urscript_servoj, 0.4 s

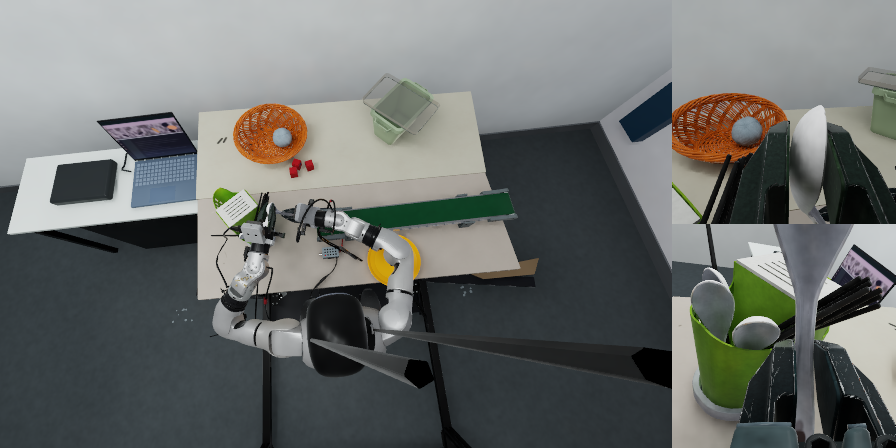R joints -84 -32 67 16 64 3 16, 351 128 204, 31 93 -20, 94 -27 22, 9. L joints -30 70 5 -35 -88 29 30, 347 158 282, 96 -27 6, -27 -96 6, 13. Camera 53 -4 987, 30 -2 -95, -12 -99 -1
servoj([-1.4720, -0.5597, 1.1652, 0.2802, 1.1234, 0.0468, 0.2800]) # right
rq_move(226) # right
servoj([-0.5306, 1.2180, 0.0954, -0.6180, -1.5427, 0.5022, 0.5238]) # left
rq_move(213) # left

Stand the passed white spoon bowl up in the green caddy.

servoj([-1.4650, -0.5975, 1.1631, 0.2313, 1.1340, 0.0512, 0.2719]) # right
rq_move(80) # right
servoj([-0.5374, 1.2513, 0.1168, -0.6083, -1.5591, 0.5296, 0.5152]) # left
rq_move(255) # left
